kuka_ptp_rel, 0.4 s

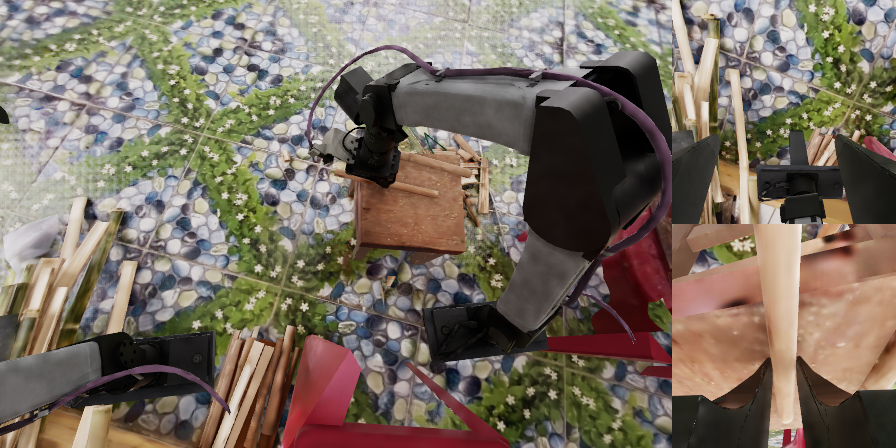R joints 30 119 82 -53 1 -42, 319 -157 267, 0 -2 -100, 95 -30 1, 17. L joints 11 86 111 -87 5 10, 280 358 572, 48 1 -88, 0 -100 -1, 87. Camera 55 4 811, 30 -8 -95, -10 -99 5

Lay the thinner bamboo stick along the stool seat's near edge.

R: PTP_REL {A1 0.95, A2 -7.36, A3 -5.32, A4 -1.95, A5 -0.47, A6 -0.44}
R: GRIP(12.7)
